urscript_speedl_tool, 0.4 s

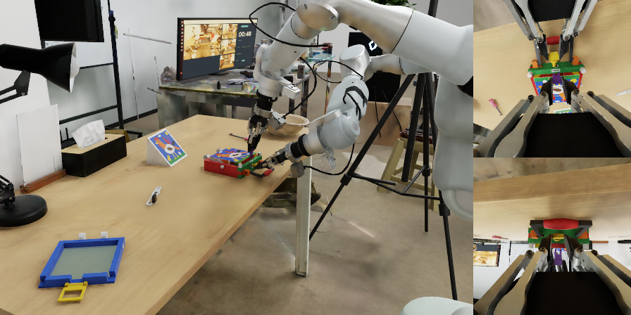R 73 457 1208, -72 52 46, -53 1 -85, 27. L 48 401 1221, -24 96 15, -52 0 -85, 17. Camera 484, 0 33 94, 100 0 0

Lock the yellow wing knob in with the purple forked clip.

speedl(in_tool([0.001, 0.001, 0.000, 0.00, 0.00, 0.00]), a=5) # right
rq_move(212) # right
speedl(in_tool([0.000, 0.000, 0.000, 0.00, 0.00, 0.00]), a=5) # left
rq_move(245) # left
